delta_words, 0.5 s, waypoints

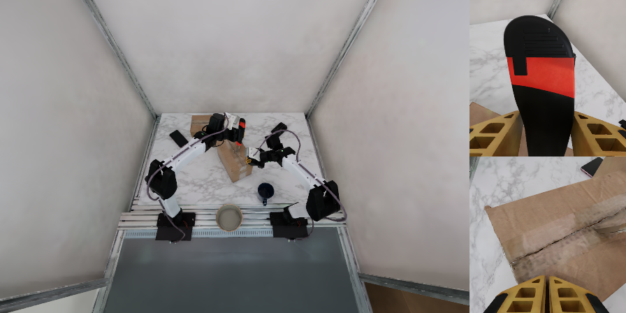R 78 808 430, -76 64 14, 5 -17 98, 2. L 37 727 560, 75 46 47, 65 -42 -63, 37. Camera 984, 1 87 49, 100 -1 0

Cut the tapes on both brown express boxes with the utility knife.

R right 1 down 15 near 5 tipnear 2 tipright 2 close 1 L left 6 up 3 near 3 tipaway 1 tipright 1 close 37
